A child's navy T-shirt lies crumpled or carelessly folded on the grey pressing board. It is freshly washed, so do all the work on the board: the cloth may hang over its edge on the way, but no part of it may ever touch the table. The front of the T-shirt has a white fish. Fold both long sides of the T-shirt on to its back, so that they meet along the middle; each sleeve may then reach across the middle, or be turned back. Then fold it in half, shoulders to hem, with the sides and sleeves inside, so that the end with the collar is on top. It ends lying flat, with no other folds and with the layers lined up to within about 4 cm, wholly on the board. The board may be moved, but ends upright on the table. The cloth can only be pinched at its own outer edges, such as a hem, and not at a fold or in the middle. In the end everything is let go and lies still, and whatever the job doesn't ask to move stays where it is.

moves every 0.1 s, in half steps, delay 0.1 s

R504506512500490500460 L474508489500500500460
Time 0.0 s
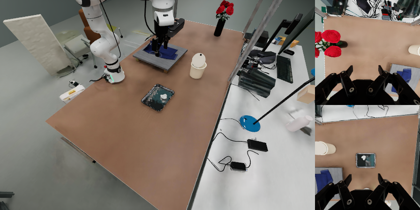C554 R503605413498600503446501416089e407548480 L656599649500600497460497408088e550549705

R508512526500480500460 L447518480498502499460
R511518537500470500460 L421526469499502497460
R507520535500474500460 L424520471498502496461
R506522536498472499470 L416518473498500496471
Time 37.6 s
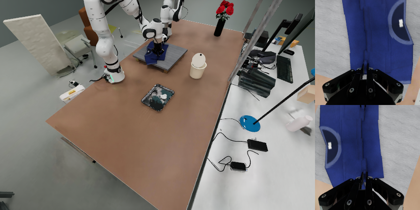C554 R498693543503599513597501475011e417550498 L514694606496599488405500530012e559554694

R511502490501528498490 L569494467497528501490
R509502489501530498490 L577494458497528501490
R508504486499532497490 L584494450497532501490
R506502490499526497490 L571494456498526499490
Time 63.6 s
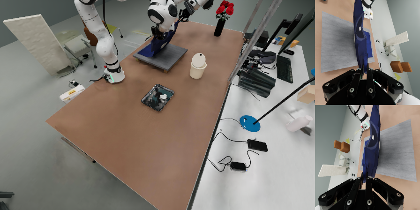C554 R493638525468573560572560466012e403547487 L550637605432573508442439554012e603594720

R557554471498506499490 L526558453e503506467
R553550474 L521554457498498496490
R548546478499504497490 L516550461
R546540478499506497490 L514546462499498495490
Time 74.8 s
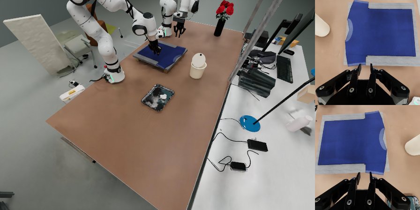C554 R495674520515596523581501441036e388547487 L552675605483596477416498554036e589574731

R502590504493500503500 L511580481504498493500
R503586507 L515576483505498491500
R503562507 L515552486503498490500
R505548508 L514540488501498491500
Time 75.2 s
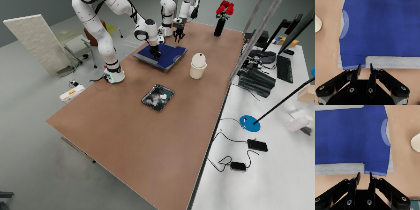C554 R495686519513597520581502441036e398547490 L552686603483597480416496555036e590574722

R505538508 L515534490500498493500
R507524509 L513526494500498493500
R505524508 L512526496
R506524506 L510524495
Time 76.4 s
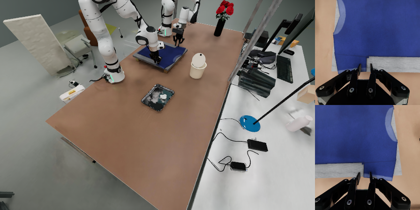C554 R495696520512597520581502442036e409548493 L553696602485597481416497555036e591574714

R506504501 L508504498
R506502501498502496464 L508502498498498496464
R504500500498502496464 L508502498498498496464
R504500500499502497467 L509504501500498496467
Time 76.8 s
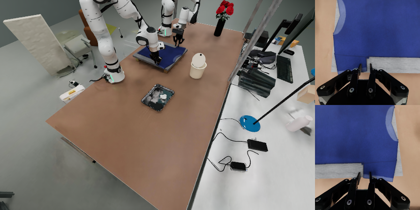C554 R495696520513597520581501442023e411548494 L553696601485597480416498554022e591574713

R502500501499502497478 L504504505502500497478
R500500500499502497488 L507504504502500497487
R498500499500502500488 L505504503501500498487
R496502500500502500488 L504504505500500500488
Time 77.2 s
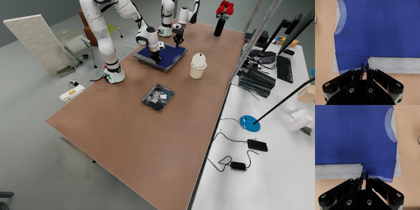C554 R496696520514597520581500442012e411548494 L553696601487597480416500554012e590573713

R496500500 L504504505
R496500500 L502504504
R496500500 L501502505
R496500500 L501502505
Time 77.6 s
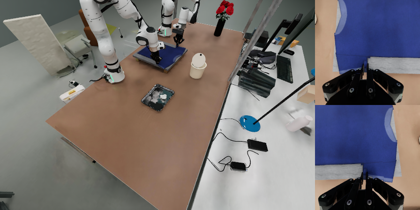C554 R496697520514597520581500441012e411548494 L554696601487597479416500554012e589573712

L501502505
L501502505
L501502505
L501502505
L501502505
L501502505
L501502505
L501502505
L501502505
L501502505
L501502505
L501502505
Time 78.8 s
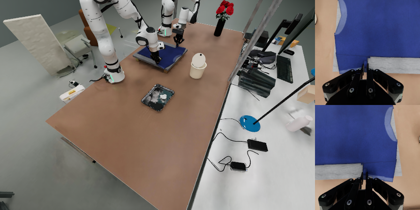C554 R495697520514597519581500441012e411548494 L554696601487597479416500554012e589573712

L501502505
L501502505
L501502505
L501502505
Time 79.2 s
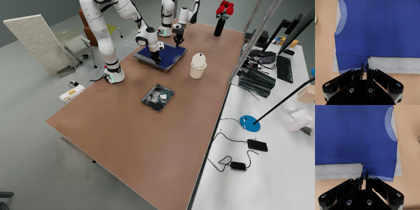C554 R495697520514597519581500441012e411548494 L554696601487597479416500554012e589573712

L501502505
L498474499499500502490
L494444494496500502490
L494442494
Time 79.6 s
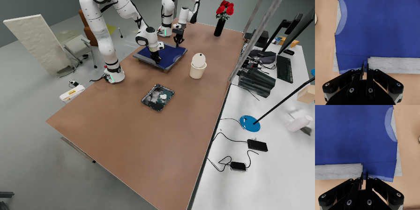C554 R495696520514597519581500441012e411548494 L554695600487597479415500553012e589572713

L484424488495502504490
L474416482494504506490
L473430486496506507490
L466426475496506507490
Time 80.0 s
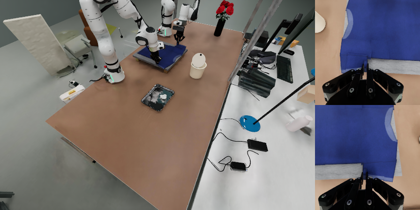C554 R495696520514597519581500441012e411548494 L553686598487596476414501552012e588571717

L459424464493506508490
L464434467495506509490
L459436452492506509490
L452438441491504511490
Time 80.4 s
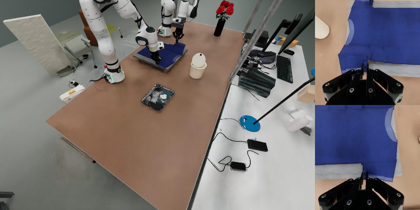C554 R495696520514597519581500441012e411548494 L550680594486595474415502552012e587570716

L456448448494504510490
L447458438491504511490
L441466427491502511490
L451474438493500512490
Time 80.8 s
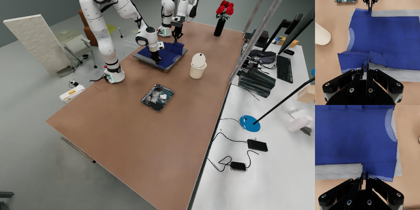C554 R495696520514597519581500441012e411548494 L544676587484594471416502554012e587570711

L448490431493500512490
L447504426490500513490
L457504439491500511490
R504470505503500499490 L459522440492500509490e498514433
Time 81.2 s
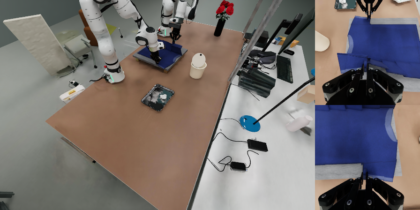C554 R495696520514597519581500441012e410548493 L538678579480593468416500555012e587571703

R508442510504500498490 L461534441491498507490e497518428
R508442510 L471528452492498505490
R509428517507498497490 L470542456495498504490
R511420521507498497490 L472550457
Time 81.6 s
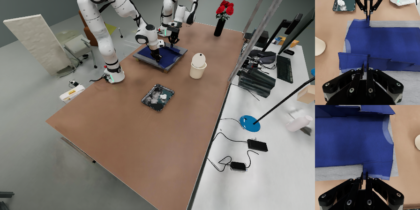C554 R497690522516596522580500440012e405547492 L534684573478592466416500555012e586573694

R509438517 L477540465
R517436526504498498490 L479522473
R525436536505498499490 L482502480
R522452530 L484494484497500505490
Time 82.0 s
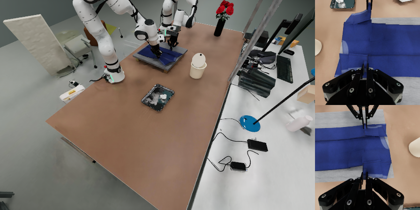C554 R499680526519595525580499440012e398546490 L533690570479592466416501554012e585575688

R532458540504498500490 L485492486497500505490
R539462551504498498490 L485496491499500506490
R533474543 L484496495
R540486557504498500490 L488498497e504506498
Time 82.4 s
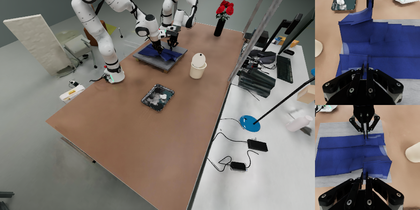C554 R503673532522594527580499440012e396546490 L532689569478591465416500554012e586576687

R548500568506498501490 L492498498
R541508560506498501490 L496496500
R549526567506498501490
R554540570505498499490
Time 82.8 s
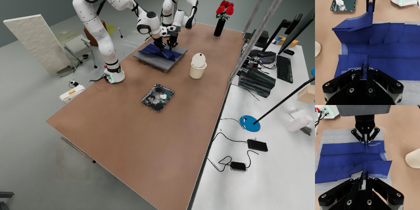C554 R507671540523592531580500440012e400547492 L531689568476591465416499554012e587577687

R549538555
R551558554502496497490
R552572553503496495490 L503500502
R545562541502494497490 L503500502
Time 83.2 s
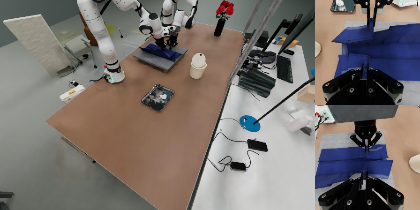C554 R512676547524591533579501439012e408548496 L531689568476591465416498554012e587577687

R543578537499494497490 L503500502
R542588535 L503500502
R536574529 L503500502
R530556520 L503500502
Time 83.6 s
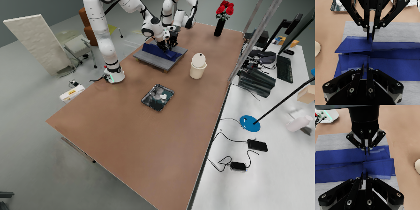C554 R515685552525591535580502439012e417550500 L531689568476591465416498554012e586577687

R525536513 L503500502
R521520508499496497524 L503500502499500497523
R517514506499496497524 L501502503499500497523
R516514505498496496524 L501502503500500500523
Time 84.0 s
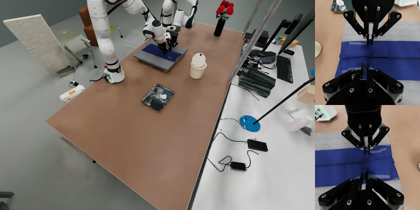C554 R516687553524591535580502440021e421552502 L531689568477591465416499554022e586576687

R512514503497496498514 L498502503500500500514
R508514502498498499505 L498504503
R503510502 L498504503
R503504499 L498502503
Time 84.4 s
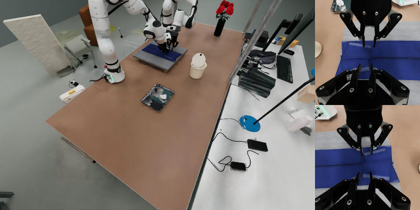C554 R517689553525591534581500441036e423553503 L531689569477591465416500554035e586576687

hold
R501496498
R499496497
R498496499
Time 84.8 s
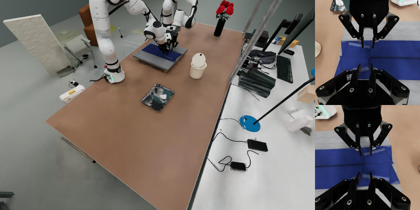C554 R518689554525591534581500441036e424553504 L531689569477591465416499554035e586576687

R497498498
R492462490 L509466508
R486428480 L516432516
R503410453502490501496 L545414511500508500495
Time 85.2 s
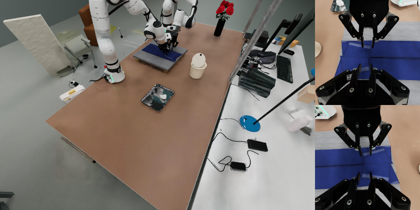C554 R519687553526590534581499441036e422552502 L531686568476590464416499554035e586575689

R512408430502482504500 L578416507499518497495
R522430413502478504500 L594442496500526500500
R534456408502474504500 L592462483500530504500
R540476419501474503500 L575474475499530509500
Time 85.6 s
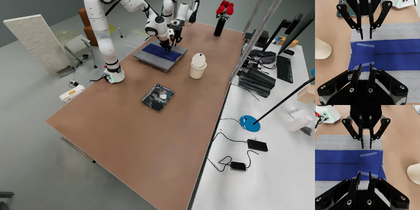C554 R524675543524589538585499448031e417550497 L544677569477591466420503560030e589575697

R529492445500478504500 L547480477500524512500
R526498457500480504500 L535482477500522512500
R523504465500482504500 L528482480498520511500
R524506468500482504500 L530482481499518509500
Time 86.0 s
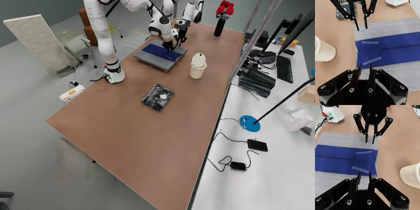C554 R529673536521589541590499456031e419550495 L552676566473591467426502567030e594581699

R522506467500484504500 L529482483499516509500
R519504469499488506500 L525484485500514507500
R514504473499490506500 L521486489502512508500
R512504477497490505500 L518486490502512508500
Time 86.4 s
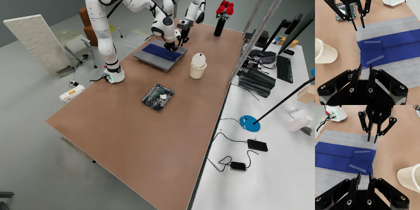C554 R533672532519589542592499460031e421551495 L556675565470590468430502571030e597585699

R509506477497490505500 L517488491502512508500
R507506476499490506500 L515488490500510507500
R506506475499490506500 L515488490500510507500
R503508479499492506500 L509490493502508508500
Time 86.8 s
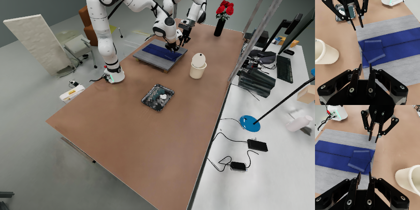C554 R535672530518588543593498464031e423551495 L559674564469590469432502573030e598586699

R500508484499494506500 L505492496503508507500
R496508488499496506500 L502492497503506507500
R495508490499496506500 L499492497503506507500
R493508489497496505500 L499492497503506507500
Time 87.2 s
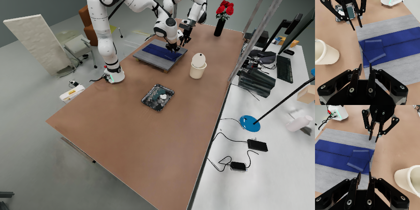C554 R536672529518588543593498464031e424552494 L560674563469590469432502574030e598587699

R493506489497496505500 L499492497503506507500
R495506490 L500494496501504505500
R496504495 L499498497
hold
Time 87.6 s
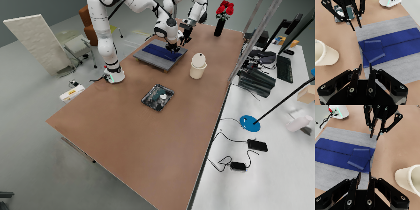C554 R535673528516589543594500466031e424552494 L560673563466589471434500575030e599589699

hold
R500500504
hold
hold
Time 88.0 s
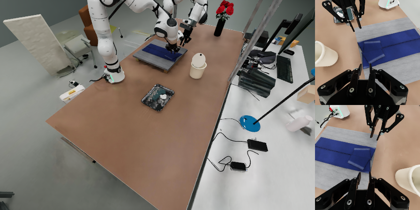C554 R535673528515589542594500467031e424552494 L559673563464589471434499575030e600591699

hold
L503500502
L503500502
L503500502
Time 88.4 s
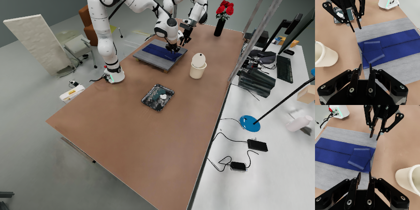C554 R535673528515589542594500466031e425552494 L559673563464589471434499576030e600591699

R513526505 L509528493
R526552511 L514554485500496496500
R539574516 L518576478500496496500
R538564514 L514562476498496496500
R537564513502498497500 L509560473497494498500
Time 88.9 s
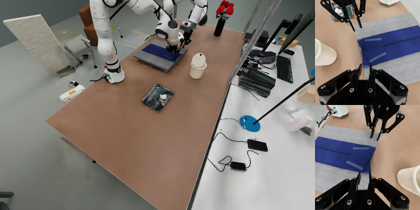C554 R537680530513590542594502466031e430555495 L561681563466590472434498575030e600592696

R534556509503498495500 L507552474496494500500
R533548508503498495500 L506552475495494501500
R527544505501498494500 L502550478495494501500
R521540503501498494500 L500546481493494503500
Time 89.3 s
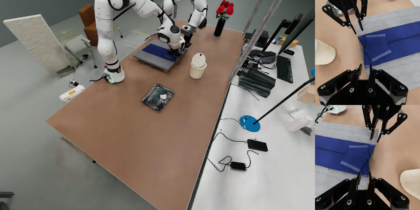C554 R539687531512590542594503466031e436558497 L562686561468591472434500575030e600594694

R517534503502498492500 L496540484495494504500
R512524503502498492500 L495528485495494504500
R512520500502498492500 L495524485496496502500
R512518500501500494500 L495524485496496502500
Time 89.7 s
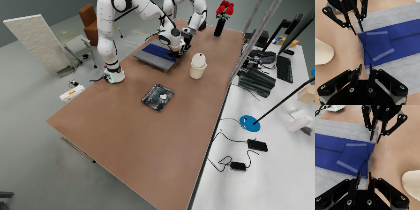C554 R540692531512590542594503467031e440560497 L563691561468590472434500575030e601596692

R512518500500500493500 L495526485496496502500
R509522501500500493500 L495530485495494504500
R509522501501498494500 L495528485495494504500
R509516501501498494500 L494524487495494504500
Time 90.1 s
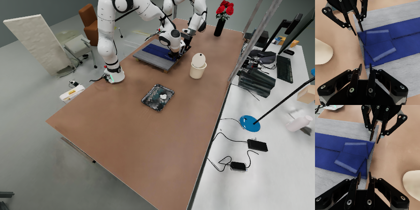C554 R540694531512590542594503466031e441561497 L563693561468591472434500575030e601597691

R510510499501498494500 L492518486495496504500
R510506499501500494468 L492512486496496502469
R509502501501500494468 L492510486496496502469
R507502500501500494471 L494510487496496502473
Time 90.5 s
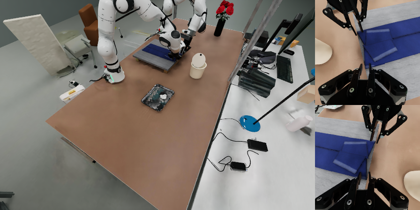C554 R541695531512590542594503467018e442562498 L563694560468590472434500575016e601597691

R507502500501500494482 L496510488496496502484
R504504500501500494488 L495510490496494502488
R502504501500500496489 L493506489496496502488
R500502504499500497489 L491504492498498503488
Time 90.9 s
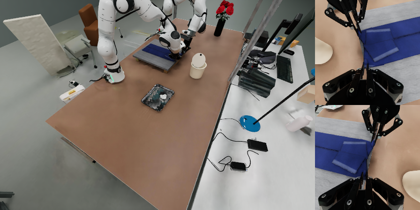C554 R542695530514589543594501467012e442562497 L563695560468590470433501574012e601598691

R496500507 L489502496
R495500509 L490502497
R494500510 L490502497
R494500510 L490502497
